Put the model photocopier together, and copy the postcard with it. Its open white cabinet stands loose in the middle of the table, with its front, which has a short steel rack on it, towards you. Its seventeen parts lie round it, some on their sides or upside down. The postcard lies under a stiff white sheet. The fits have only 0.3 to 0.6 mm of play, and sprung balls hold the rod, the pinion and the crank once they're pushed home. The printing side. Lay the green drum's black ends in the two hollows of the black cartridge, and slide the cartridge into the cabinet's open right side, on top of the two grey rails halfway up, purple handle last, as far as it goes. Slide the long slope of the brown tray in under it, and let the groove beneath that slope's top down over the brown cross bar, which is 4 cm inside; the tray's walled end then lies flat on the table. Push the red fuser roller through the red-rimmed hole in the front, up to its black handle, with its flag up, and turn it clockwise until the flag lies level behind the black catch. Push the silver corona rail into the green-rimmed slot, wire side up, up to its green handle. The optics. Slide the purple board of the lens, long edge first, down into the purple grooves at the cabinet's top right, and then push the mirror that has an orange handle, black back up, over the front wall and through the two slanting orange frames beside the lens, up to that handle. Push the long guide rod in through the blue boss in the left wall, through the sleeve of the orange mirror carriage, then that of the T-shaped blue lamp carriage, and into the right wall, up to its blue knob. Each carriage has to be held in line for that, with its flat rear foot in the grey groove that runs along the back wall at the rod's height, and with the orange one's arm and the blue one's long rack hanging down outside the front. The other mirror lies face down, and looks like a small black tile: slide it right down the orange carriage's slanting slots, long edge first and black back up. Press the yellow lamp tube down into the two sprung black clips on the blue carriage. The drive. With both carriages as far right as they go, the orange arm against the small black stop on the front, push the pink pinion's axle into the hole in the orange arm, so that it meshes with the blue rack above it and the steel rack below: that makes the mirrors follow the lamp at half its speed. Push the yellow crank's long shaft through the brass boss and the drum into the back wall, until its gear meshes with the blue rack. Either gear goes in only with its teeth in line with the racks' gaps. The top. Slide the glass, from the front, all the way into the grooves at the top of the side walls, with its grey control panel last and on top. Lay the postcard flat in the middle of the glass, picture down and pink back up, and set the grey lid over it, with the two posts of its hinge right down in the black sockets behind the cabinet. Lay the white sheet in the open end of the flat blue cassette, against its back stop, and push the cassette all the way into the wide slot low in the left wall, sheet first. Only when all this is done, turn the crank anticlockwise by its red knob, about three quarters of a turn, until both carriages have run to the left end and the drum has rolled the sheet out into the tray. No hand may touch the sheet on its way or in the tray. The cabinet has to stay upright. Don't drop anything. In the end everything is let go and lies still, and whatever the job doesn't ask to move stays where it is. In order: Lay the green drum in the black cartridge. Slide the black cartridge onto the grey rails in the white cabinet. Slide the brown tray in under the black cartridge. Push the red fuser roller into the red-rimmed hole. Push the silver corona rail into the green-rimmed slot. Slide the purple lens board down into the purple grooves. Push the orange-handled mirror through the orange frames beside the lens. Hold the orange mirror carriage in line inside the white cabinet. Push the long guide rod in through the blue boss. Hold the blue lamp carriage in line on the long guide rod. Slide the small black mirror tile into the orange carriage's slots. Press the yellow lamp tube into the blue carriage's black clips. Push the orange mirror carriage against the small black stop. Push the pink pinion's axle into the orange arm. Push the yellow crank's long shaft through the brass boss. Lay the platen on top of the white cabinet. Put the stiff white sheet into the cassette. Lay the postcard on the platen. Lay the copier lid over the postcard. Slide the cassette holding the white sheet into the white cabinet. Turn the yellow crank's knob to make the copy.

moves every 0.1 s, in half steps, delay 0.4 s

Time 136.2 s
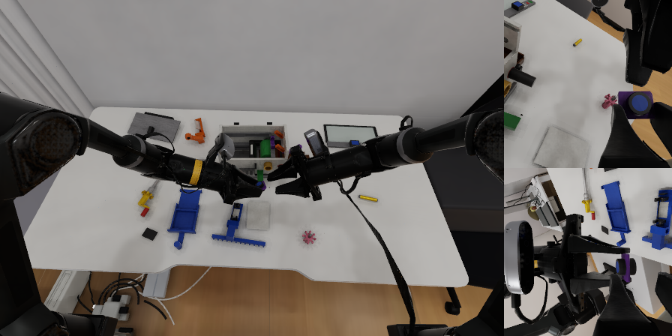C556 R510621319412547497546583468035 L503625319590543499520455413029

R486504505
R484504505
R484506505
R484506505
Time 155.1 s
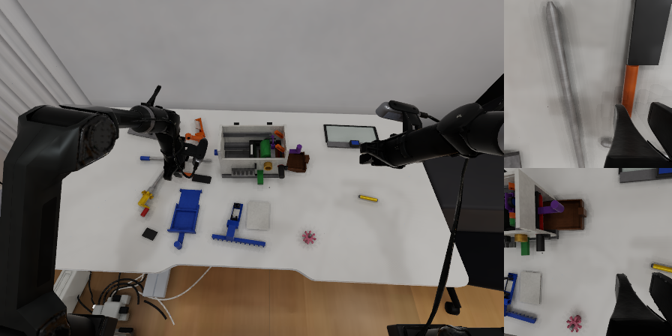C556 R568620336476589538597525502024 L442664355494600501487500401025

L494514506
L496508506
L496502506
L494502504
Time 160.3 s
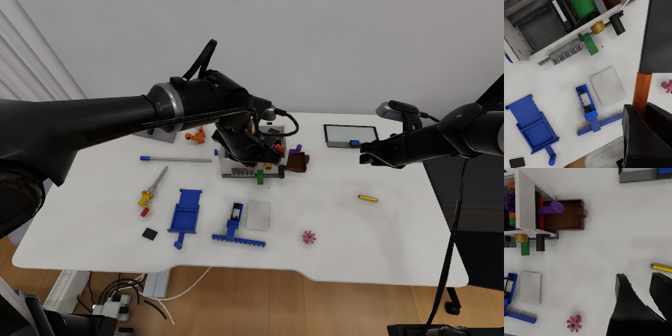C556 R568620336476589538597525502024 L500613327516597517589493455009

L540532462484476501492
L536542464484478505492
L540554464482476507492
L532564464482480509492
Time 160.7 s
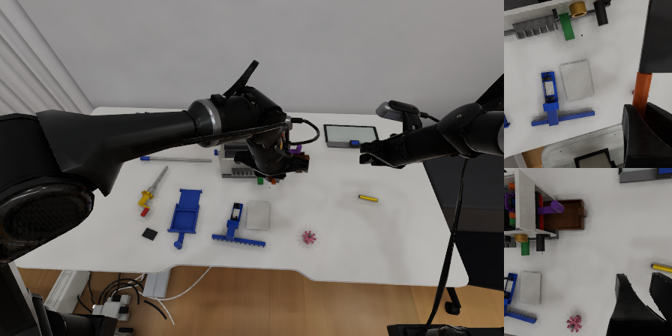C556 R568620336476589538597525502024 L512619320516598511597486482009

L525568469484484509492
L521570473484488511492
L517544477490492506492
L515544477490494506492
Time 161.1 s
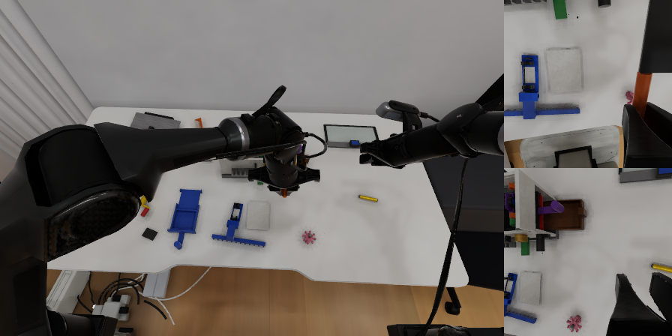C556 R568620336476589538597525502024 L518630317512599506599488495009

L513550479490496508492
L515562481490496508492
L511544479492496508492
L507542480492498506492
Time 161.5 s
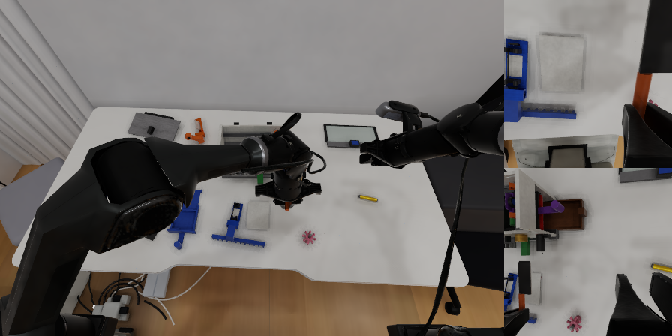C556 R568620336476589538597525502024 L519643315507600500600493501009

L509536482494498506492
L509536486494500504492
L509530486494500504492
L509516488
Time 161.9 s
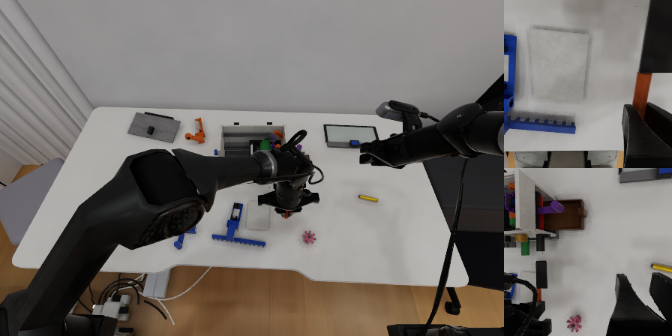C556 R568620336476589538597525502024 L520653314503600497600498504009

L511508487
L512504489
L512502489
L512502489
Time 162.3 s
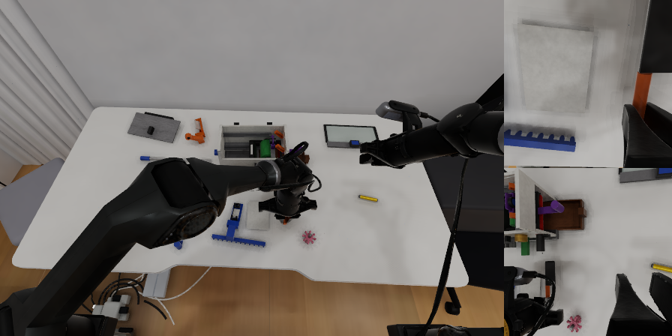C556 R568620336476589538597525502024 L520663314499600495600501504009

L512500491
L512500491
L514500493
L514494493
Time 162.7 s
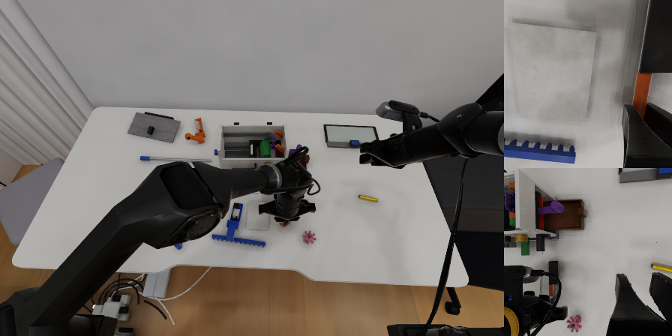C556 R568620336476589538597525502024 L519666313498600494600502504009

L514490493
L512488491
L510488492
L510488492
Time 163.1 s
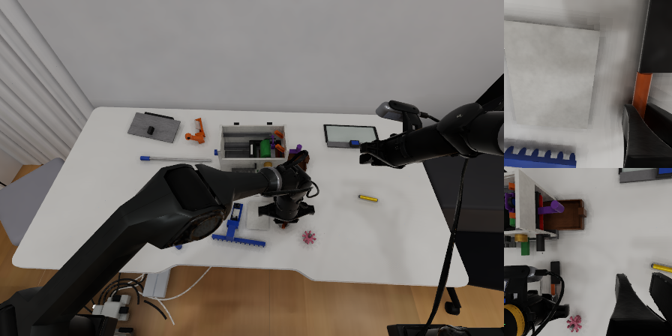C556 R568620336476589538597525502024 L520668313498600494600502504009

L512488491
L510490492
L508490494
L506492496
L504492498
L502494500
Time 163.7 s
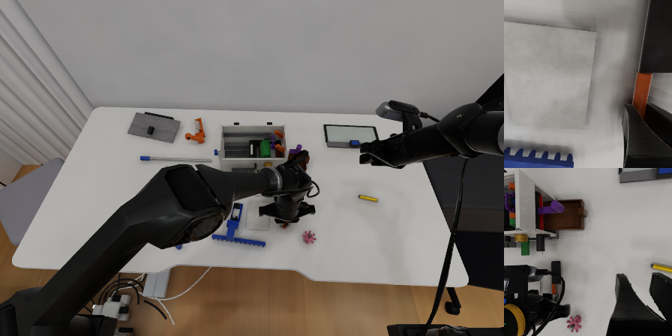C556 R568620336476589538597525502024 L520668313499600494600502504009

L500494502
L500494502
L500496502
hold
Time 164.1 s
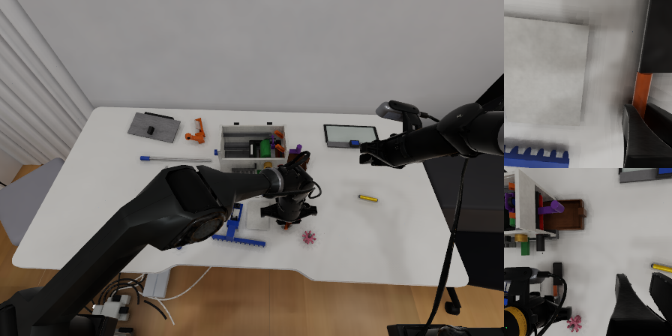C556 R568620336476589538597525502024 L521668312499600494600501504009

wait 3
L498504500
L498510500
L498508500
L500508500
L500508500
L498508500
L498508500
L498508498
L498508500
L498508498
L498508498
L498506498
L498504500
hold
L500500500500500500514
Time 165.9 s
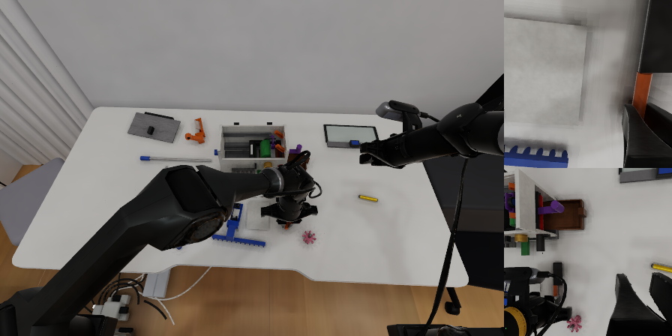C556 R568620336476589538597525502024 L521668312499600494600501504009

L500500500500500500509
L500500500500500500505
hold
hold
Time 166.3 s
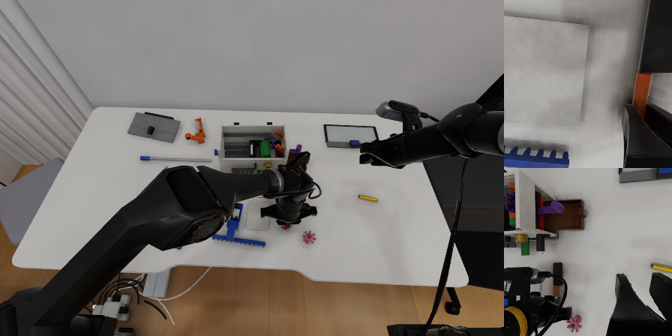C556 R568620336476589538597525502024 L521668312499600493600501504012

hold
hold
hold
hold
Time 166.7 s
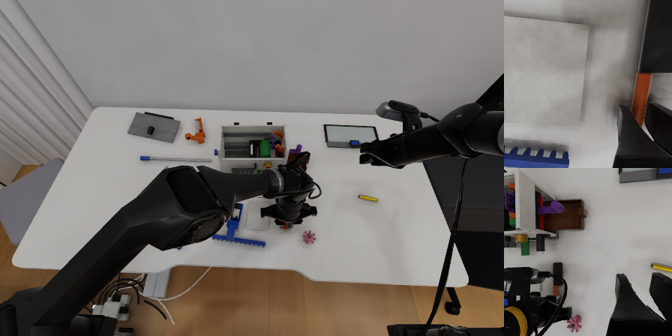C556 R568620336476589538597525502024 L521668312499600493600501504018

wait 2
L498470500
L498440502
L498442502
L478436507502500498500
L456436510504498496500
L455446512
R477512487502506500508 L449454522508498492500
R455524472504510500508 L437458529510500490500
R436536459506516500500 L427460529511500487500
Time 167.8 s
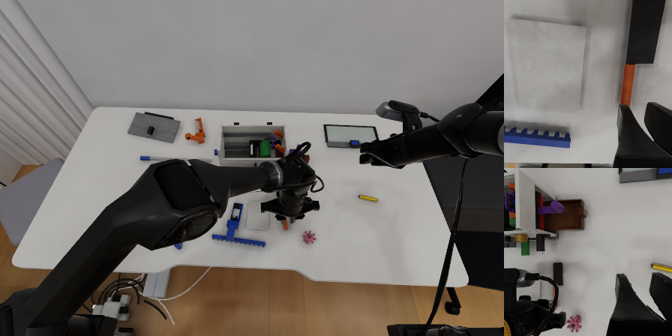C556 R568620336476589538597525502024 L519658312499600494600501504018

R455530470504514500500 L449470524510500492500
R459530472504512496500 L451470524510500490500
R454534468504510494500 L443468523510500490500
R442542461504510494500 L429462525510500490500
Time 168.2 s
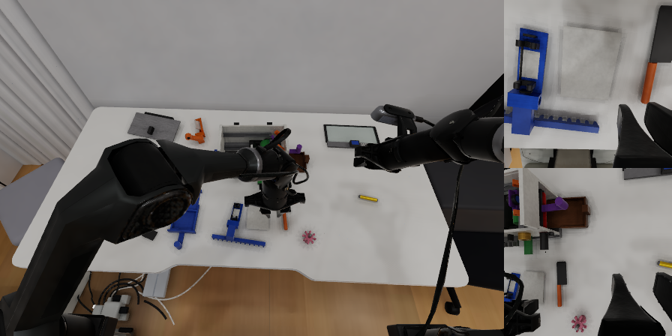C556 R562623332477589540597525499031 L508652315503600497600497506018

R461532470504508494500 L451470522508498492500
R463538470504508494500 L449470522510498490500
R458548466502506492500 L441468523510500490500
R448558458502506490500 L429464523509500488500
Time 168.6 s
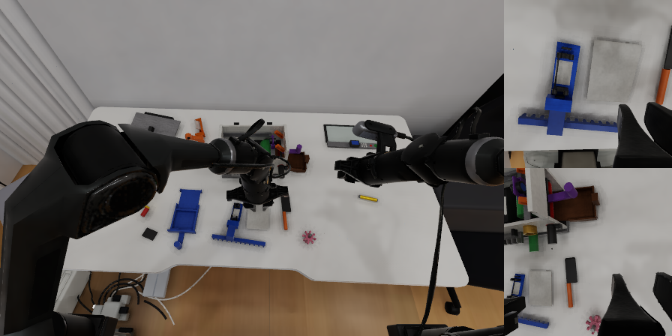C556 R555626328480588542597524496031 L500648317507600500600493505018

R466544468502504494500 L449470522508500492500
R469546469504502492500 L449470522510500492500
R464552468506498490500 L441468521510500490500
R452560460507494486500 L429464523512500489500
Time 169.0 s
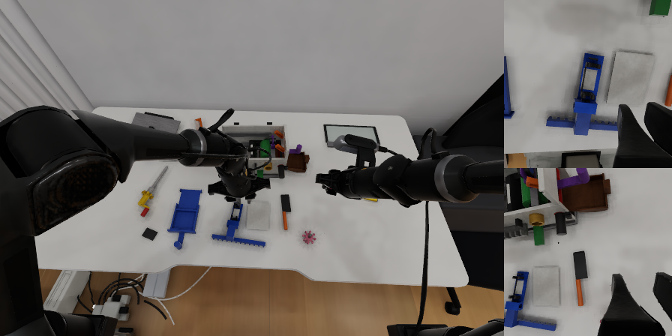C556 R545633322485588545598520493031 L489643321512599504599487506018

R469546469505496488500 L447472521510500492500
R471546471507496488500 L447472521510500492500
R469552469509496486500 L441468521510500492500
R460562464511494483500 L429464523512500489500
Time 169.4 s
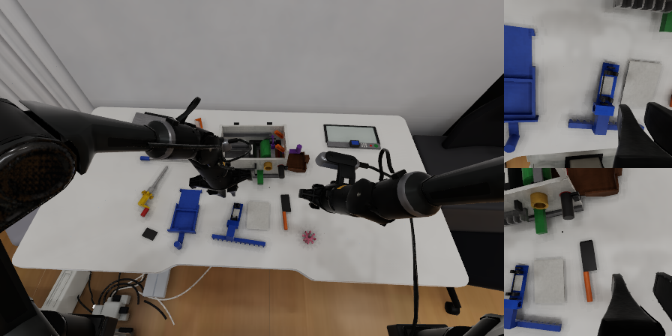C556 R539639319488587547598517493031 L481640324516598507598483507018

R475544473509496488500 L447472519510498492500
R471542479513496487500 L447472519510500492500
R461548480517494487500 L439468519510500492500
R453556474521490485500 L427464521512500491500
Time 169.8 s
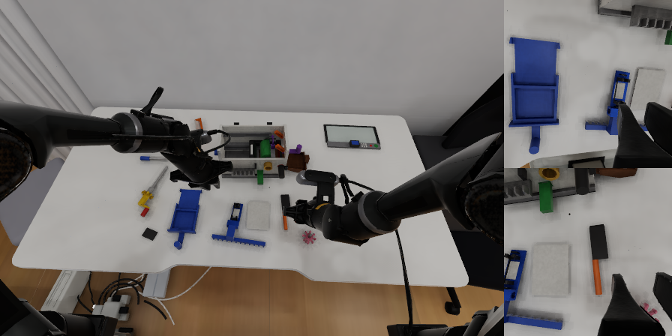C556 R532647313492586550599511498031 L472636327521597511597478507018

R469540481516492489500 L445474515508500494500
R488518493512496493500 L446474511506500494500
R500504500506500498500 L440472509506502492500
R502500504 L432468509506502492500
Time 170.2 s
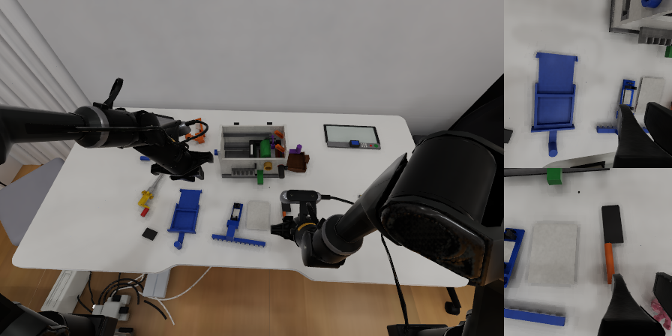C556 R526655309496584555600503503031 L462631331526595516596473507018

L448474506506502494500
R504502502 L458478504504502494500
R504502500 L464480504504502494500
L468480502504502494500
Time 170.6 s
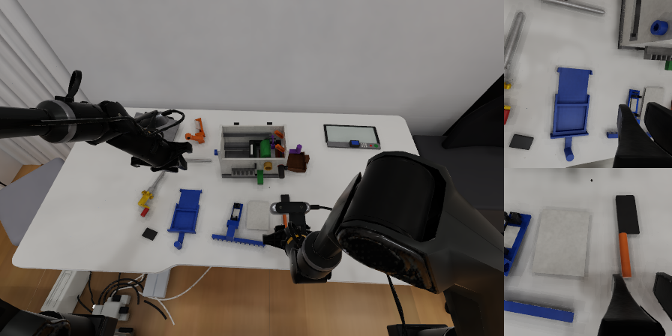C556 R523659307497581558600500505031 L450626335530593522594468507018

L470478505506500494500
L476480505506502496500
L482482505
L484482505504502496500
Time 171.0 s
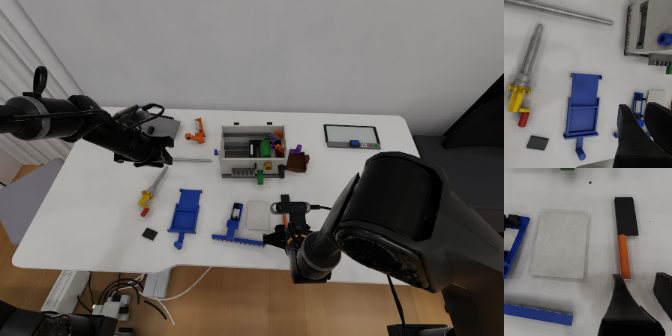C556 R523659308497581559600499505031 L444624336532592523594466506018

L486482505
L486482505
L486482507
L490482504
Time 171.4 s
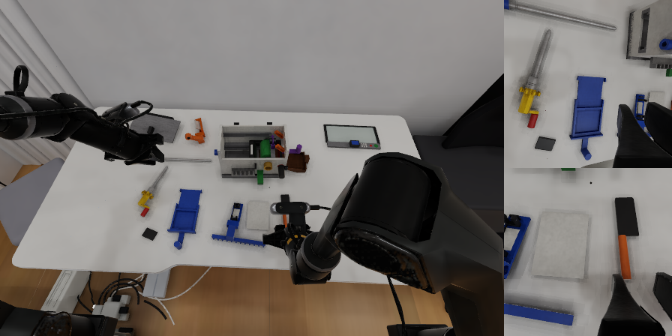C556 R523659307497580559600499505031 L440623337534591525593464506018

L496486502
L498488500
L500488500
L500488500
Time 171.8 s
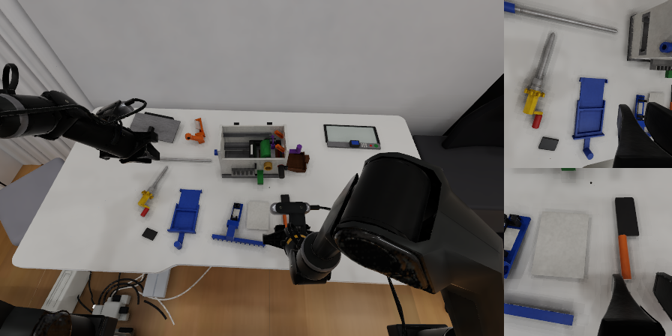C556 R523659307497580559600499505031 L437622338535590525593463506018

L500488502
L498492502
L498494500
hold
hold
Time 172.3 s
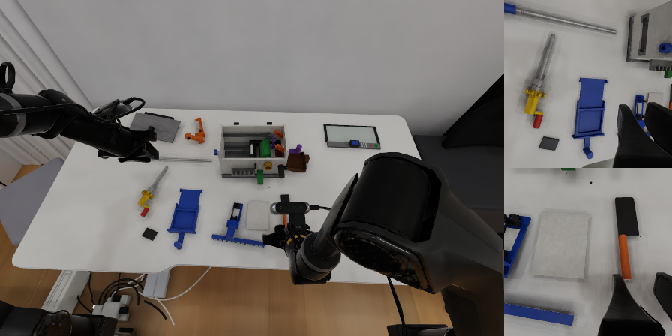C556 R523659307497580559600499505031 L437621338535590525592462506018

hold
hold
R498516508500500498493
R499528512502500498493
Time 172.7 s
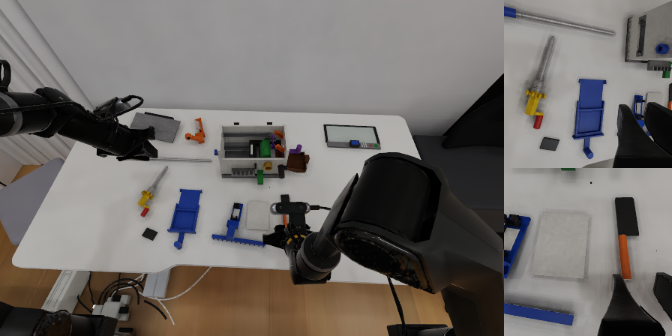C556 R523659307497580559600499505031 L437620338535590526592462505018

R499532516
R495518516
R493514518
R493514518
R493516516
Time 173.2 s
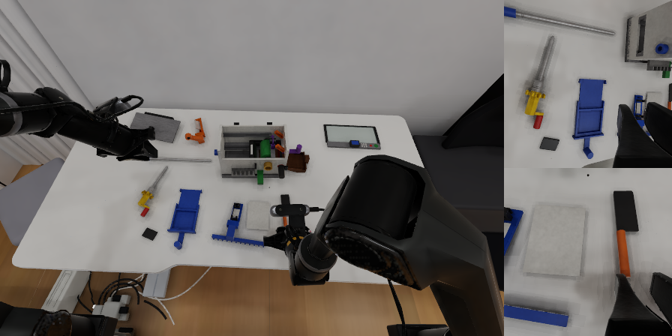C556 R524663307499581559600497505025 L437620338535590526592462505018

R495510514
R495508514
R493510516
R493512516
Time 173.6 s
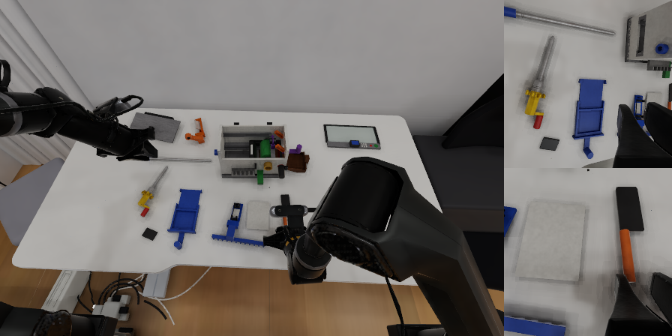C556 R524666309499581559600497505025 L437620338535590526592462505018

R493510514
R494506510
R496506506
R498506504
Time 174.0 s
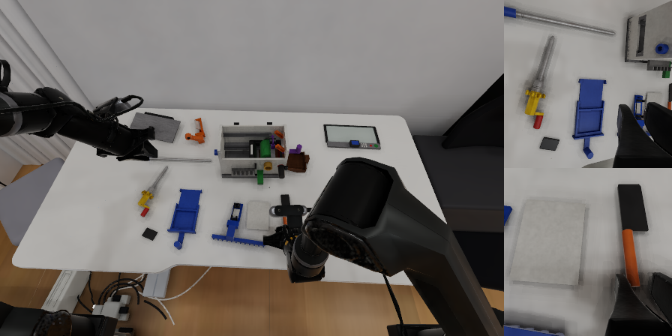C556 R523667310499580560600497505025 L437620338535590526592462505018

R498506504
R498506504
R498506502
R500506500
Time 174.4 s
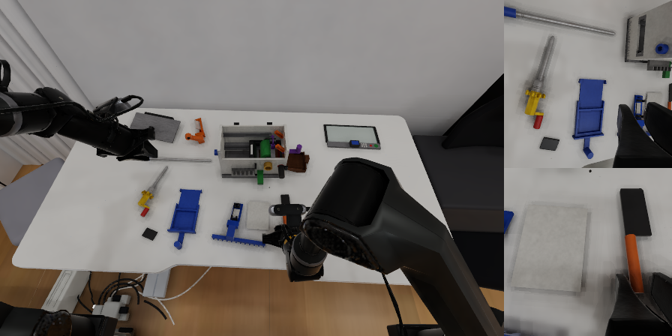C556 R523667311499580561600498505025 L437620338535590526592462505018

R500506496
R500506496
R502506496
R502506496
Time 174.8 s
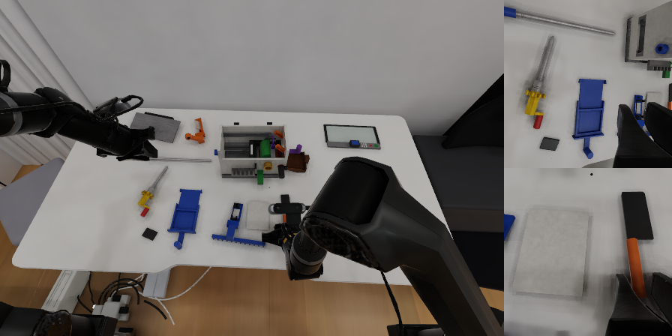C556 R523667312498579561600498505025 L437620338535590526592462505018

R502506496
R502506496
R502504494496500500475
R502506494496500500475
R506506494496502498490
R506504494496502498491
R506504494496502498492
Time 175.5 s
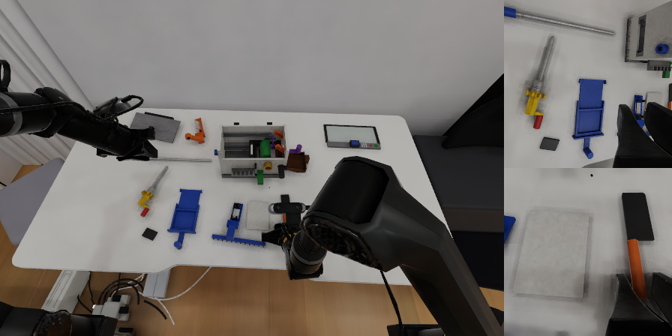C556 R522667312498579561600499505018 L437620338535590526592462505018

R506504496498500498492
R506504496
R506502496
R506502496
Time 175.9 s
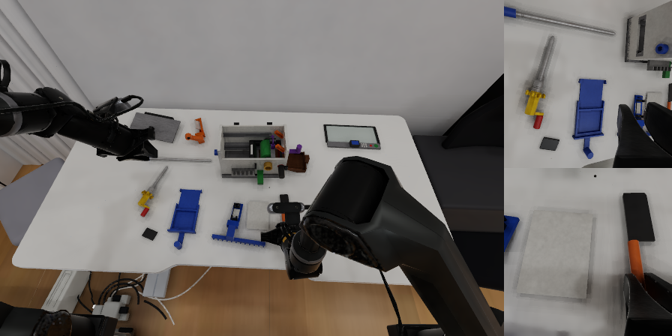C556 R522667312497579561600499506009 L437620338535590526592462505018

R504502498
hold
R500466500500500502492
R500430502500500506492
R496404510503500522492
R489392527510502538492
R484398537512504547492
R478406537512502551492
R474418535513500553492
R474424535515500555492
